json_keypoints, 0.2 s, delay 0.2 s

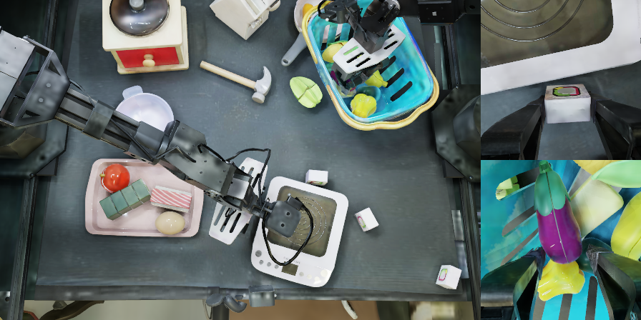R 88 -204 55, -19 8 -98, 57 -80 -18, 37. L -162 8 20, -11 -23 -97, -90 43 0, 37. Camera -273 27 848, 25 -1 -97, 1 -100 1
{"right": {"points": [111.2, -214.2, 172.5, 71.6, -181.4, 60.3, 104.4, -227.2, 50.0]}, "left": {"points": [-149.0, 35.3, 136.5, -187.7, 20.1, 20.5, -136.6, -4.2, 20.4]}}

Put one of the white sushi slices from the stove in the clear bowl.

{"right": {"points": [112.9, -191.1, 258.0, 72.7, -169.8, 143.1, 109.6, -215.6, 136.9]}, "left": {"points": [-116.7, 75.7, 197.8, -151.3, 60.0, 81.3, -106.5, 38.7, 81.4]}}
